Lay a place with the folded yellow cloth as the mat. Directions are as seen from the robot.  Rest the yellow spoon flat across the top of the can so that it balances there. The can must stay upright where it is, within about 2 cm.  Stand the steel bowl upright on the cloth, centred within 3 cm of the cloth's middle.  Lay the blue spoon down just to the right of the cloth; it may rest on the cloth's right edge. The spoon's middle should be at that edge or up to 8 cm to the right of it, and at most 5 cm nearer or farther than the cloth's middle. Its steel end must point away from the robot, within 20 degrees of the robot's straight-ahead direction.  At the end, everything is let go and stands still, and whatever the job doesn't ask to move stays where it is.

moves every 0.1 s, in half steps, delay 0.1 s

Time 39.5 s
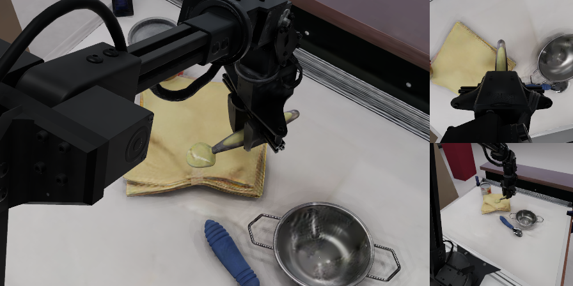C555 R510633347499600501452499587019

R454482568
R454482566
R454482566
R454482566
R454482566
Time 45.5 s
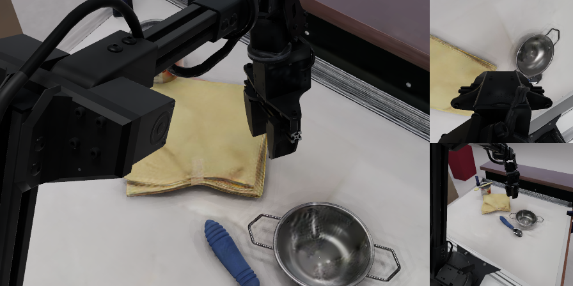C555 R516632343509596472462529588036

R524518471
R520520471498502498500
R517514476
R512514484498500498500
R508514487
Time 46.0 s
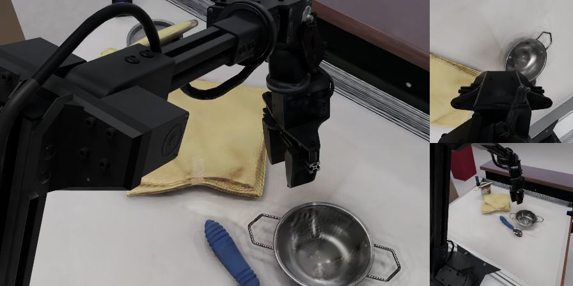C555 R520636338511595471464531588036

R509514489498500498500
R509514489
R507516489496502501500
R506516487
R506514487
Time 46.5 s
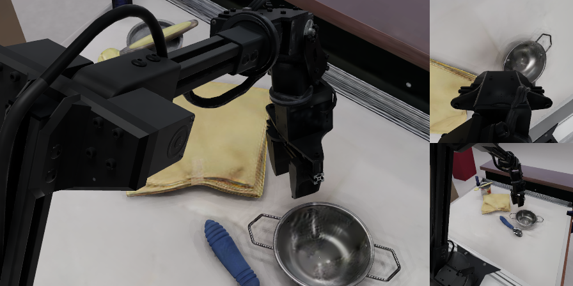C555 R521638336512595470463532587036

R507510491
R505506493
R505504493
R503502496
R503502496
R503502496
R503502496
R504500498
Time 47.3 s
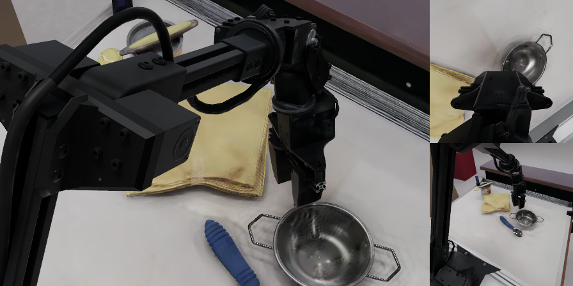C555 R522640335511594469464533587036

R502500498
hold
hold
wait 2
R502512498500496498500
R503520494500492498500
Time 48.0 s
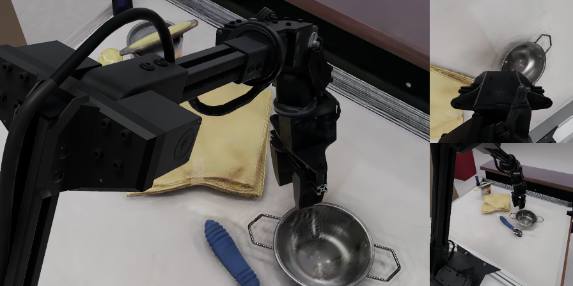C555 R522641335512594469464533587036

R501522492498492500500
R501520494498492500500
R501514496500494500500
R499514494
R501514496
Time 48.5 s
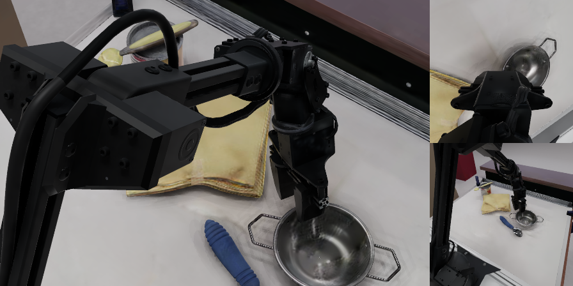C555 R523645334515594470460533585036

R501514496
R501514496
R499508496498498502491
R500502498498498502491
R500500500500498500482
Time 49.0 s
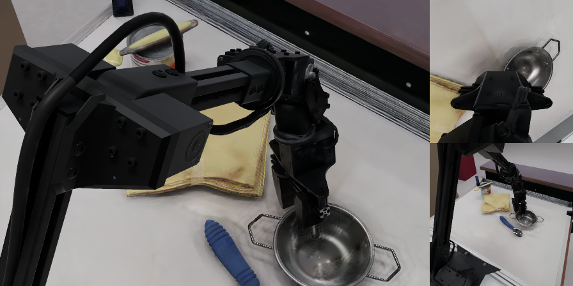C555 R523648333515594470460534585033

R500500500500500500482
R500502500500500500486
R500500500500500500490
R500500500500500500492
R498500500500500500494
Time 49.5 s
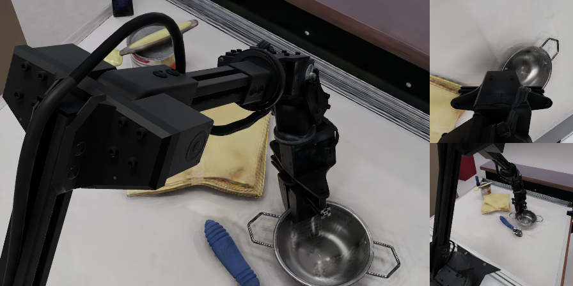C555 R523648333515594470460534585008

R498500500500500500495
R500500500500500500495
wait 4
R498474502
R496450502
R480446519502488500494
R464448535502476500494
R450460547502470500494
R440470554502466500494
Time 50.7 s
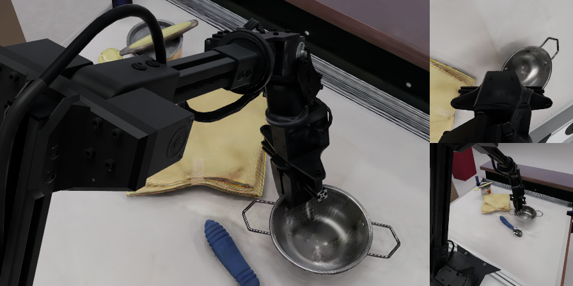C555 R521642334516594469454534582007

R438474554502466500494
R440474552502468500494
R440474552500466500494
R440472554502466500494
R441472556504466499494
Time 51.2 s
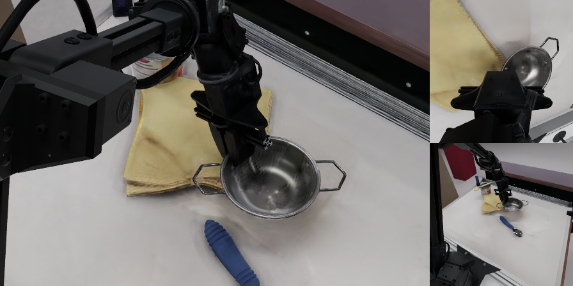C555 R507639344522594474433534566007

R440474554502466498494
R440478554502466498494
R438486554502466500494
R444506548502468500494
R452522536500472498494
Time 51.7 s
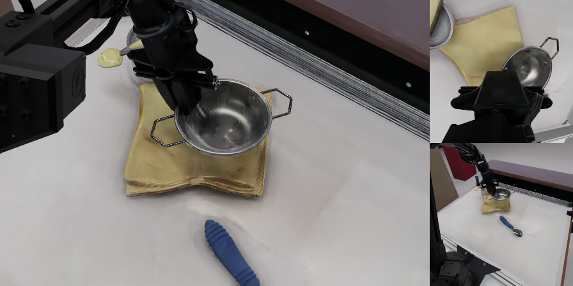C555 R493634358529595485416533544007

R467522524498480498494
R482522518502486500494
R492524513502490500494
R495522509500492500494
R493522507500494500494
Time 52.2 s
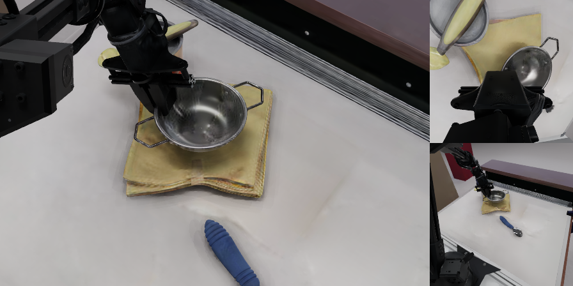C555 R487640362531594487412533533007

R495516507502494500494
R495508505
R497506504
R497510504
R496514502
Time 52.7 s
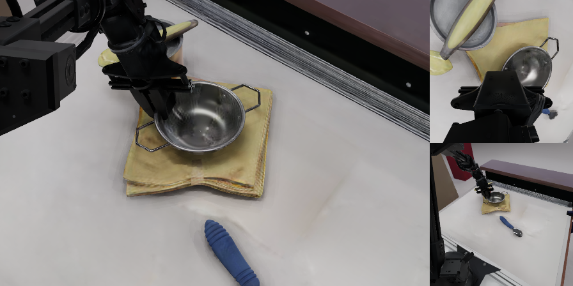C555 R487644363531595489411533531007

R496512502
R496506501
R496504501
R496504501
R496504501
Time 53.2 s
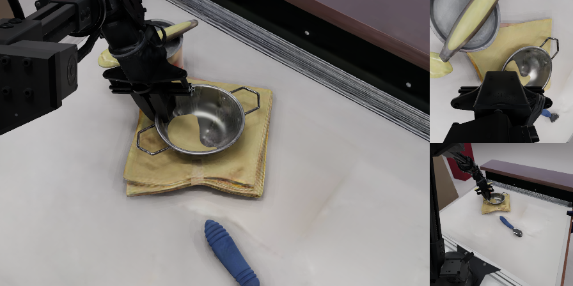C555 R487645363531594489411533530007

R496504501
hold
hold
R498500500500500500519
R498500500500500500519
R498500500500500500514
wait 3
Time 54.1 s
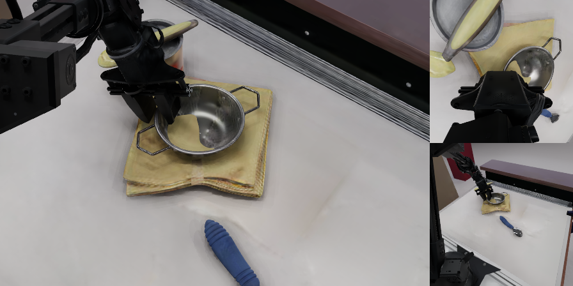C555 R486646363531594489410533530025

hold
R496476502
R490454503
R488440498502488504500
R489430489503474508500
R504444469506470511517
R519468447504472514517
R529482440504472514509
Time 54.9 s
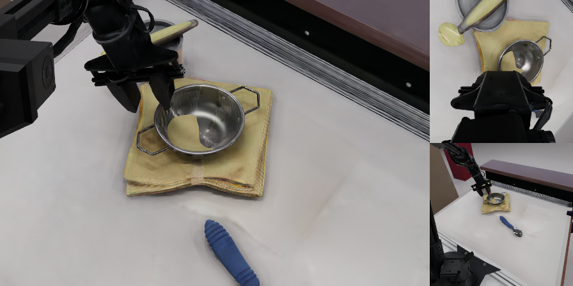C555 R485636359529596494405529511036

R538486439504474514500
R540488438504474514500
R538490439502474514500
R539492441502476514500
R538492439502476514500
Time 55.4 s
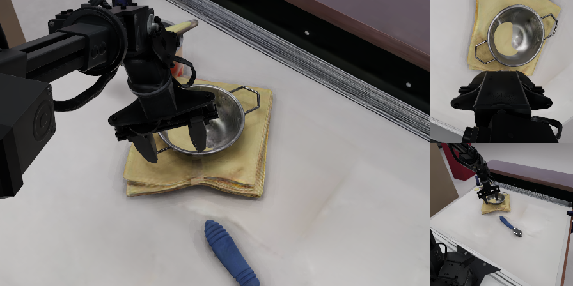C555 R492635344516599500403516482041

R538494439500476512500
R539496441499478510500
R528494464501490506500
R520504471501492506500
R518514471501484508500
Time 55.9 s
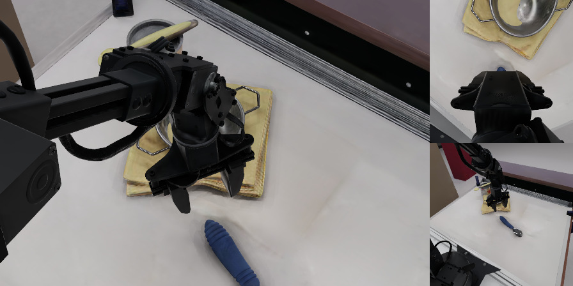C555 R499636332507600500407507463041

R518516469499488506500
R516510480501494504500
R509512489501494504500
R507514493501494504500
R505514493499496504500
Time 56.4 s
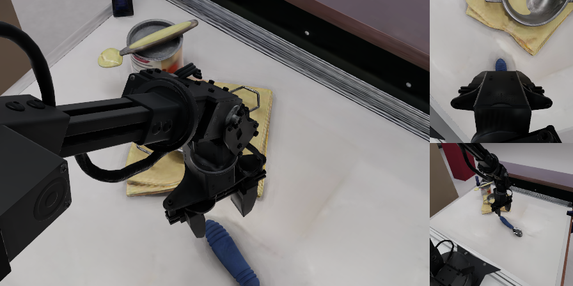C555 R502639327503600501413503451041

R503516494499496504500
R503516496501494504500
R503516494499494504500
R503514494
R501508496
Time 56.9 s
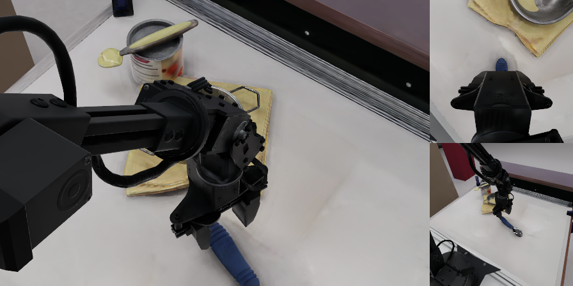C555 R502642326501600500416501446041

R502502498
hold
hold
hold
hold
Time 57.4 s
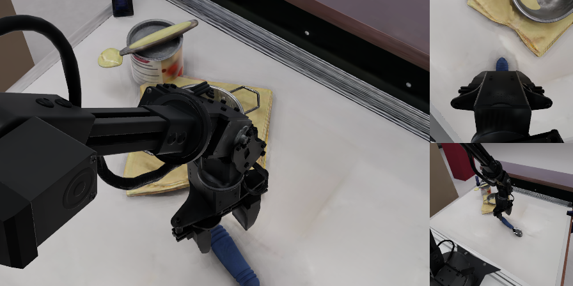C555 R503643325501600499416500446041

hold
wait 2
R498514500500498500500
R498524500
R494526501
R494520501
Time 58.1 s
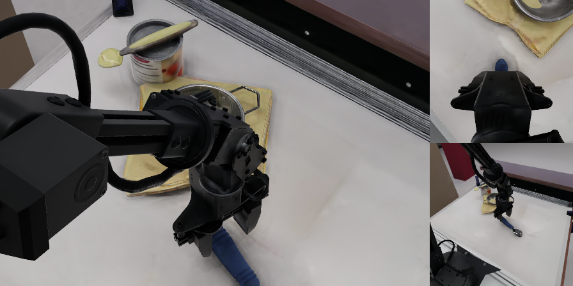C555 R503646325501600500416501446041

R496514502
R496512501
R498514500
R498516500
R498516500
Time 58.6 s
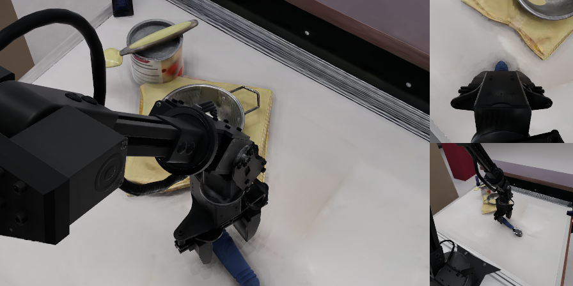C555 R503649325501600500416501446041

R496510501500498502491
R496504501500498502491
R498500500498500500482
R498500500498500500482
R498500500500498500483
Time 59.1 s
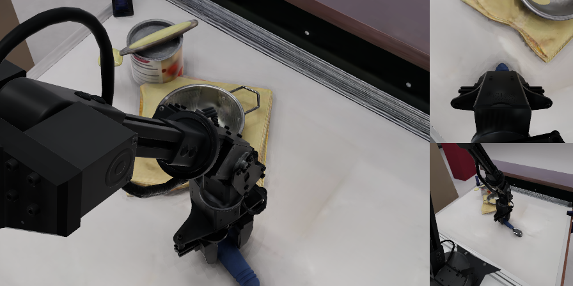C555 R503651325500600500416500446025

R498500500500498500485
R500500500500500500491
R500500500500500500491
R500500500500500500491
hold
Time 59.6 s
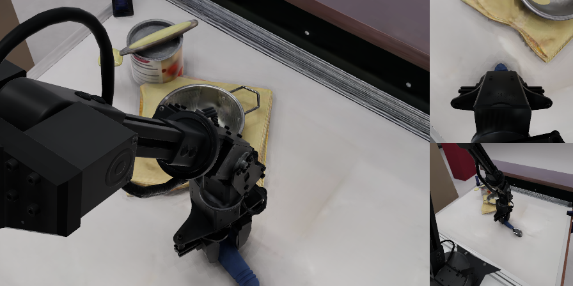C555 R503651325500600500416500446023

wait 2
R506478501
R511456505
R513460508500484500490
R516470516504468498490
R518482512504466498490
R517486510504466498490
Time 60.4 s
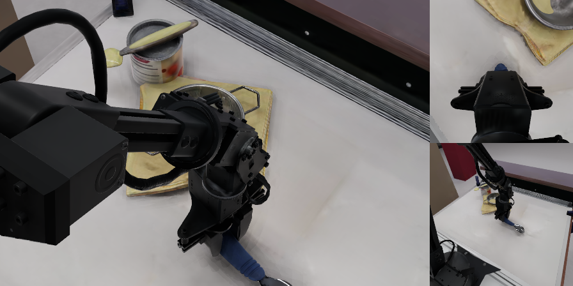C555 R503647326498600498425497434023

R515486510502464498490
R517488510502464498490
R515490508502464498490
R515490506500464498490
R517492508500464500490
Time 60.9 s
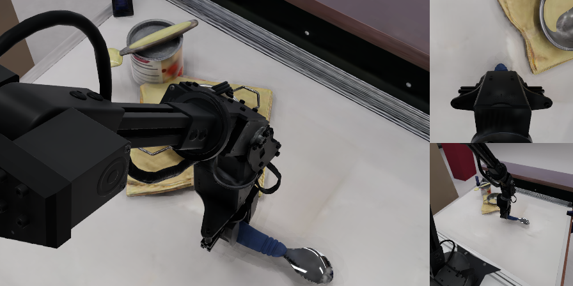C555 R505646328499600500448499414023

R517492508502464498490
R517492506502464498490
R515492506500464500490
R515494508500464500490
R517494508500464500490
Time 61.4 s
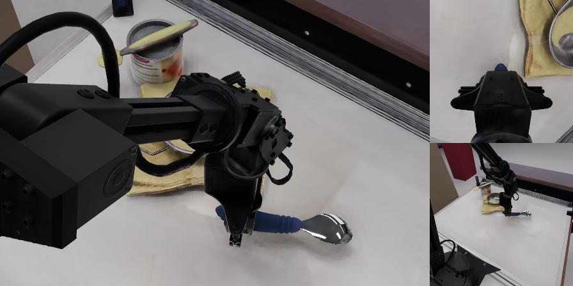C555 R508644330499600501481500402023

R515496508500464500490
R517496508502466498490
R515498506500464498490
R515496506500464500490
R517498506500464500490
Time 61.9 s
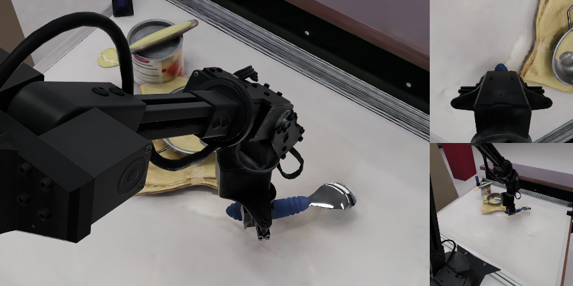C555 R510644332499600501519501402023

R517498506500464498490
R515500506500464500490
R515502508500464500490
R515504506500466498490
R513504504500464500490
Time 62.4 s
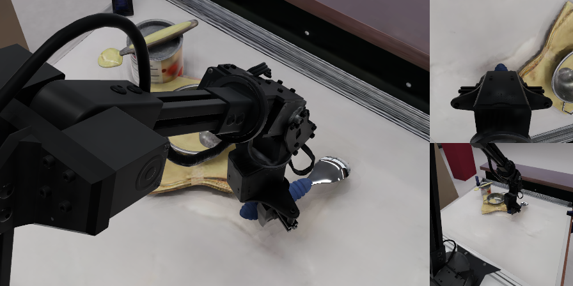C555 R513645333499600501551501414023

R511512505500472500490
R513514504500486498490
R510516503500490498490
R508510503502492498490
R508508503
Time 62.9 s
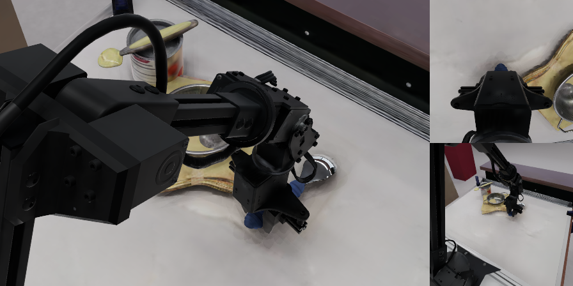C555 R513649333497600498566501425023

R506508503
R506512503
R506510501
R504506501
R504502501
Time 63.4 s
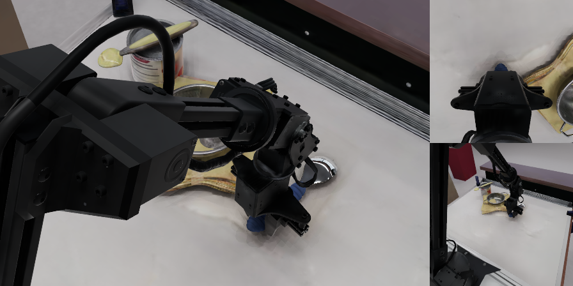C555 R514651333498600499567501426023

R504500501
R504500501
R504502499
R504502499
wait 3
R502500500500500500514
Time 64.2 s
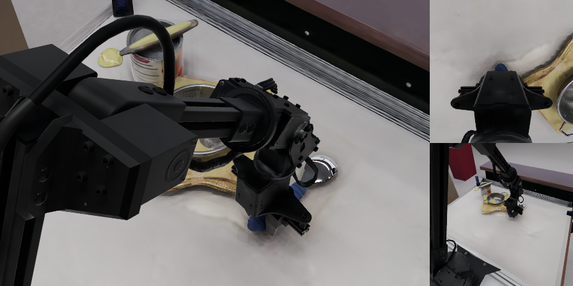C555 R514651334499600500567501426023

R500500502500500500513
R500500500500500500509
R500496502
R500496502
R502496502
R500474502
R500450502
R496434501
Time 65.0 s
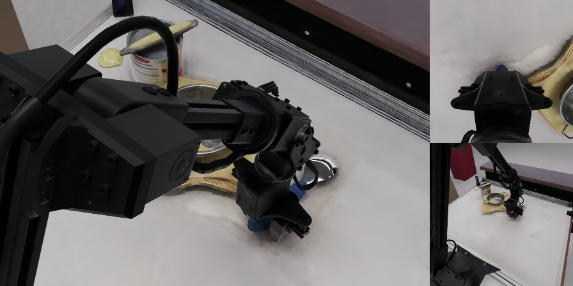C555 R514651333498600499567500426035

R492422501
R486428498
R484432498
R490458499
R496480502
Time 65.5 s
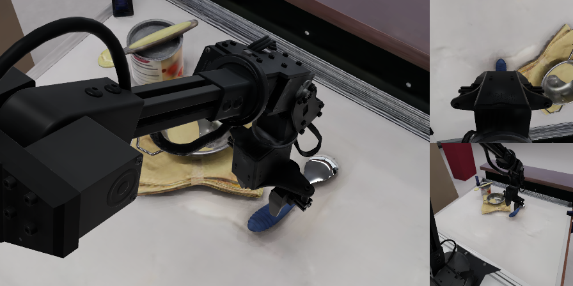C555 R513637332498600499567501426035

R496494501
R496494501
R496494501
R496494501
R496496502
R498496500
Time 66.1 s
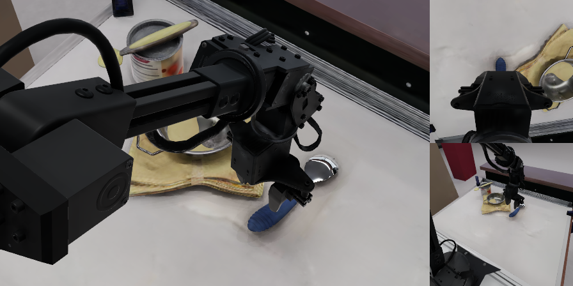C555 R513634332499600500567501426035

R500498500
hold
hold
hold
hold
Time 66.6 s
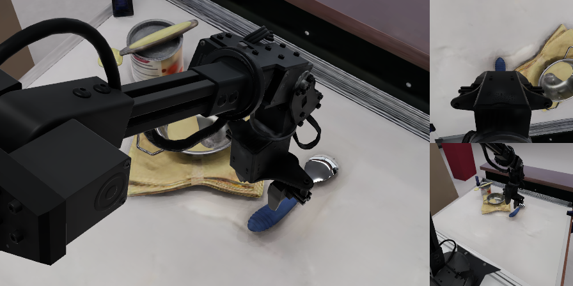C555 R513634332499600500567501426035

hold
hold
hold
hold
hold
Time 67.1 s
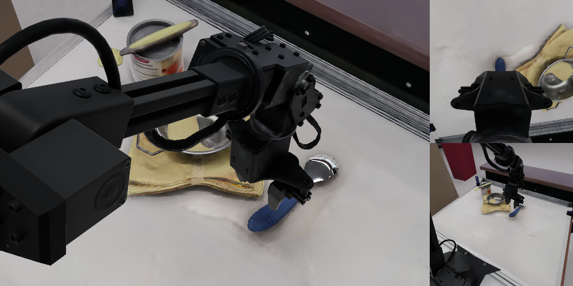C555 R513634332499600500567501426035

hold
hold
hold
hold
